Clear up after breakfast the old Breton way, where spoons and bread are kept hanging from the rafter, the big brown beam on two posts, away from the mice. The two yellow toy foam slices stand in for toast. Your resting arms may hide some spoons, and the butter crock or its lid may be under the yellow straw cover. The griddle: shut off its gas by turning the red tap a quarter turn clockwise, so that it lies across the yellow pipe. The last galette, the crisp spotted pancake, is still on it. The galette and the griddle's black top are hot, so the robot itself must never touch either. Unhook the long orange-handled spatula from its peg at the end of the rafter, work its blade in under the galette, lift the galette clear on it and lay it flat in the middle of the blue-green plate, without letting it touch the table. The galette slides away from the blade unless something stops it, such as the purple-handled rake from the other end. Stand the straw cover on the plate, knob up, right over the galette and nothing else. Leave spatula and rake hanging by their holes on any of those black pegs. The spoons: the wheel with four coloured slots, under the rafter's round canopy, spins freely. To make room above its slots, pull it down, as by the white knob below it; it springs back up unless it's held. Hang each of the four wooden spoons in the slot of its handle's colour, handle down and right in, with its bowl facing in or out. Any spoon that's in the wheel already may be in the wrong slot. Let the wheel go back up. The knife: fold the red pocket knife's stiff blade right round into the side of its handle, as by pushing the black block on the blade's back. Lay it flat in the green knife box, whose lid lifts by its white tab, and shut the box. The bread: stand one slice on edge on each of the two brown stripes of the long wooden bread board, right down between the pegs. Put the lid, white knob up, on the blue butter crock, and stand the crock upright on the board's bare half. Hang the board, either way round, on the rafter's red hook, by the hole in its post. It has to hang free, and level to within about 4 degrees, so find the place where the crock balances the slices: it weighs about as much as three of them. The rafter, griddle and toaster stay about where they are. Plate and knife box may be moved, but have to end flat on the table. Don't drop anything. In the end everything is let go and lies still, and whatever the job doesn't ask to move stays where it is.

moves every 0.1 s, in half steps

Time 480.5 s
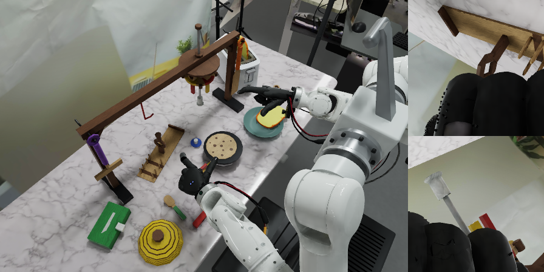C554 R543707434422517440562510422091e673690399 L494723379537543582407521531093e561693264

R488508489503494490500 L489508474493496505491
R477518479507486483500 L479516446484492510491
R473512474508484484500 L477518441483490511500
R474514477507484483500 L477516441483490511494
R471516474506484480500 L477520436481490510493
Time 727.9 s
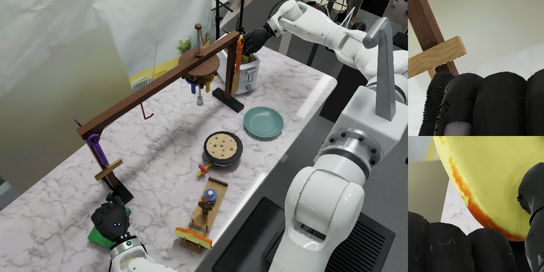C554 R546711529489594532591497542007e634662463 L429713336489578562435447555048e526675257

R499420502
R497418501
R508430489
R519438476502496501497
R536464460502492501497
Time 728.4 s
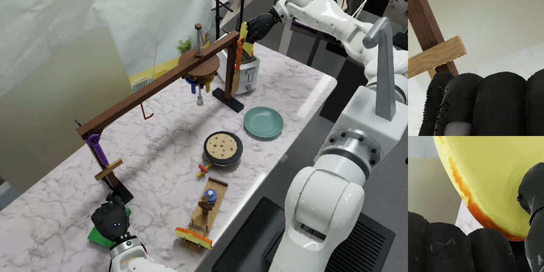C554 R549694526487594532590498543007e641656463 L429713336489578562435447555048e526675257

R543484448500490500497
R549496445501492498497
R528496463
R529496461501494498497
R538494450500492500497
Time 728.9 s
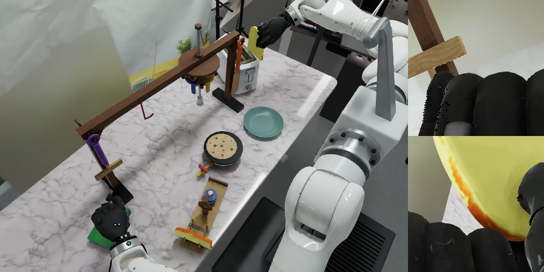C554 R559692515485594531588498548007e656650459 L429713336489578562435447555048e526675257

R547492445501490498497
R528500463501494498497
R521502459501494498497e530434486
R524500440501492498497
R527500440502490496497
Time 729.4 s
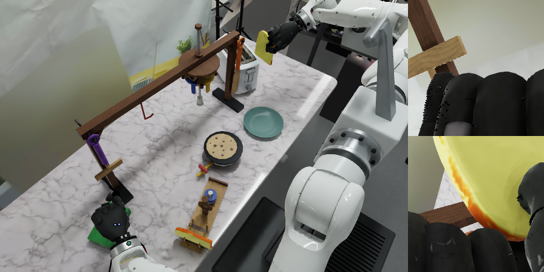C554 R566690503483593531585497553007e667632455 L429713336489578562435447555048e526675257

R516508431499490497497
R511508427498490499497e508428480
R507506429499490497497e505438482
R500510430499490497497
R491506426498490499497
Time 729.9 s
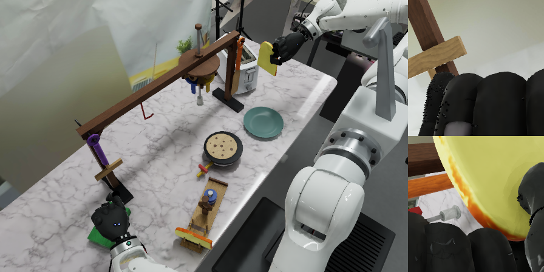C554 R568691487482594529580497560007e669618450 L429713336489578562435447555048e526675257

R491504427500490500497
R484502431500490500497
R481506429500490500497
R477504427500490500497
R484500453500492500497
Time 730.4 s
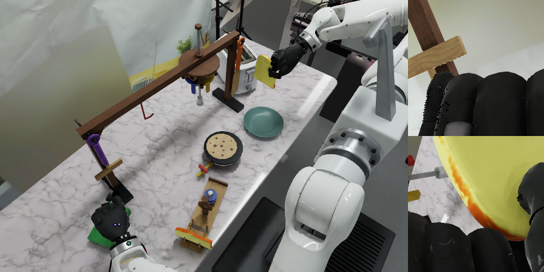C554 R564693470480594528575497566007e670615449 L429713336489578562435447555048e526675257

R483500455500492500497
R478502443500492500497
R473504427499490502497
R482502452500494500497
R482502452500494500497
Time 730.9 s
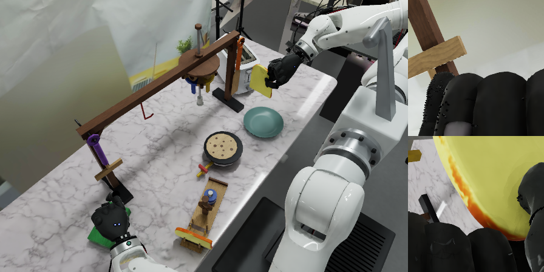C554 R559693457478594527571497570007e669619450 L429713336489578562435447555048e526675257

R476502442500492500497
R474504425498490499497
R484502453500494500497
R481502454500494500497
R475502444502494501497
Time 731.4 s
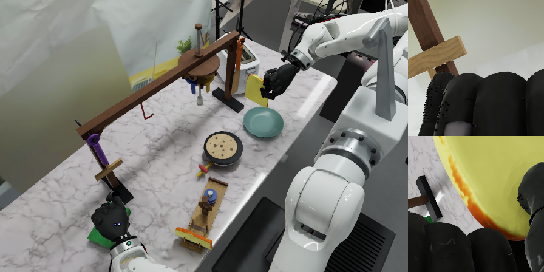C554 R553695444477594526567496574007e667627453 L429713336489578562435447555048e526675257

R470500428499490502497e486568518
R481500454500494500497
R480498456500494500497
R474500446502494501497
R468498431501492503497
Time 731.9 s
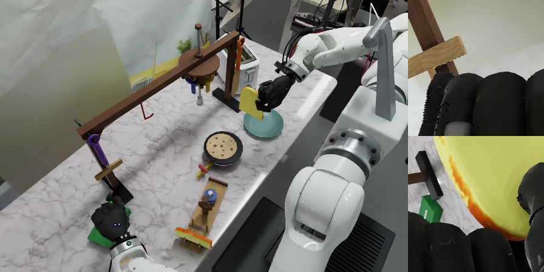C554 R547696429476594524563496577007e663645457 L429713336489578562435447555048e526675257

R480496456499494502497e475574500
R480498456499494502497e470574498
R473500448500494500497
R469500430500492500497
R478498455
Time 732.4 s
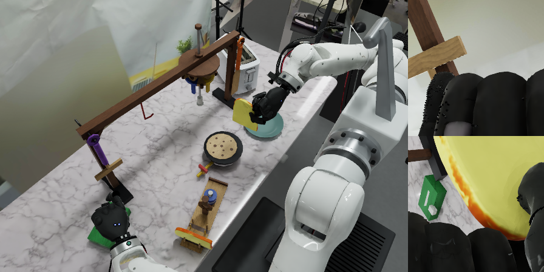C554 R541696416474594523559497580007e652665456 L429713336489578562435447555048e526675257

R478498455500494500497e456516511
R471500447500494500497e442518512
R468502436502492501497
R481504459
R479502458500496500497
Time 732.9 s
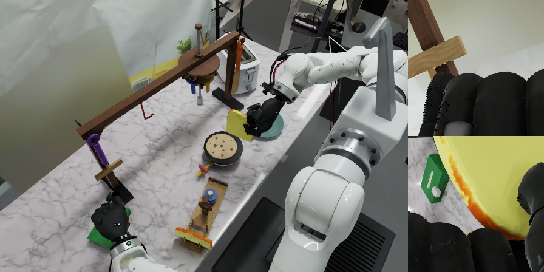C554 R535696403473594522556497583007e638673456 L429713336489578562435447555048e526675257

R471502447500496500497e435512504
R467502433498492499497e423508505
R478502464
R480504460503496499497
R470504448503496499497e432504496
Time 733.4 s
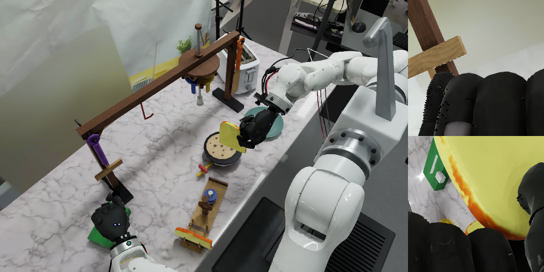C554 R528696390472594520552497585007e624677455 L429713336489578562435447555048e526675257

R468504431500492500497e420496497
R477504466
R480504460501496498497
R470502448500496500497e433490490
R466502435500492500498e422482489
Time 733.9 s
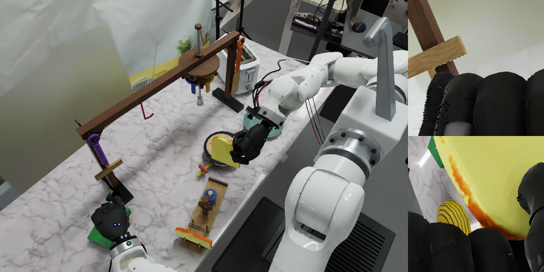C554 R521696376471594518548498588007e607676453 L429713336489578562435447555048e526675257

R477504466
R477506461503496499498
R470506448500496500498e436478485
R468504436500494500498e428470483
R476504467
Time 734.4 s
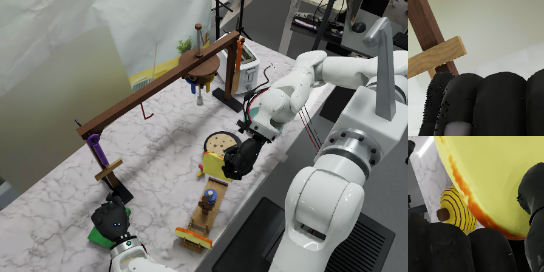C554 R515697363470594517544498590007e592673448 L429713336489578562435447555048e526675257

R479508462503496499498
R472512449503496499498e446482474
R467512438500494500498e438478468
R476510467
R479516467503498499498
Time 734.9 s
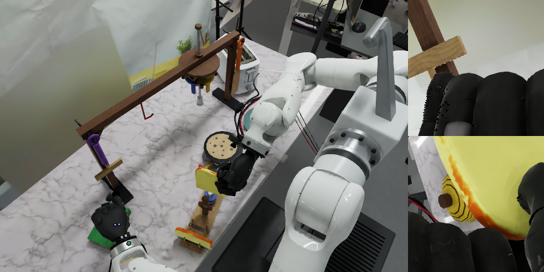C554 R509699351470594516541497591007e581670442 L429713336489578562435447555048e526675257

R474520450503496499498
R472524438500494500498e453492455
R481518467e471486478
R485530476
R481548467503498499498
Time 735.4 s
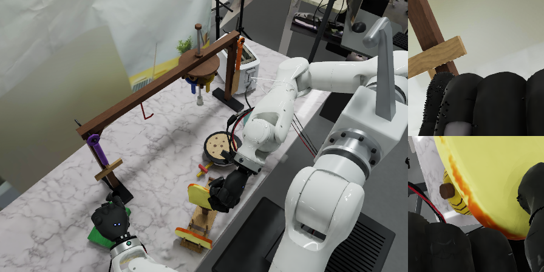C554 R504705339469594515538498593007e574670434 L429713336489578562435447555048e526675257

R487548468
R490552486
R493554492
R499556493
R498544495
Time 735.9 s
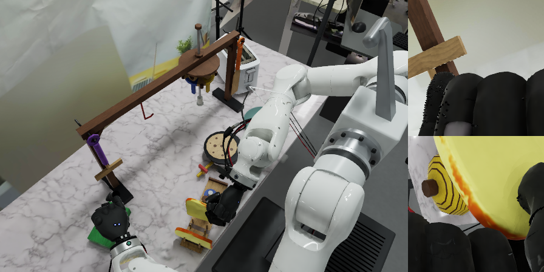C554 R503717335469594515537497593007e573673429 L429713336489578562435447555048e526675257

R497534496
R498528499
R498524499
R498520499
R498518499
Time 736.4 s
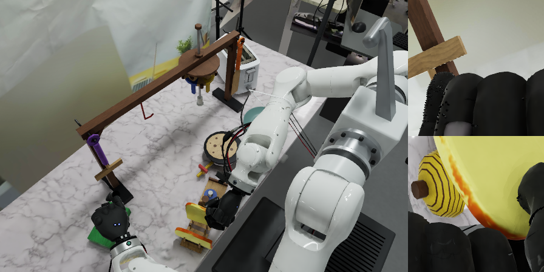C554 R502722334470594515537497593007e573675428 L429713336489578562435447555048e526675257

R500518500
R500518500
R500514500
R500508500
R500504500
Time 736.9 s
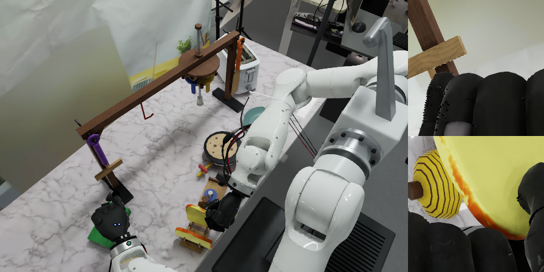C554 R502725334470594515537497593007e574676427 L429713336489578562435447555048e526675257

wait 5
R499504497498504499498
R497508496497508501498
R499512497
R501516498
R500512500
